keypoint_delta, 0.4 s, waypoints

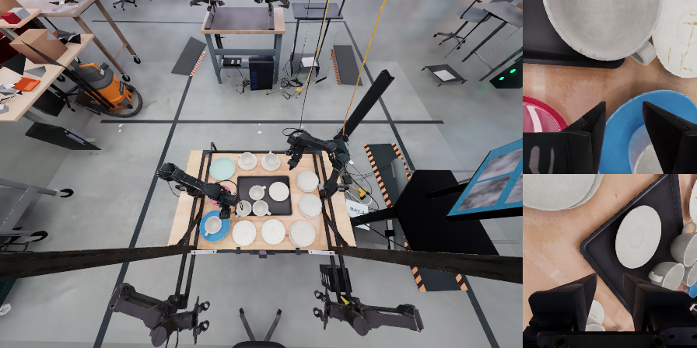R 211 926 461, -27 83 -48, -43 -56 -71, 30. L -212 950 177, 11 97 -23, 9 -25 -97, 32. Camera 1055, 0 91 41, 100 0 0

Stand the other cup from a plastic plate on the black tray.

R500500500502503503498498496 L439500466437499495472501501
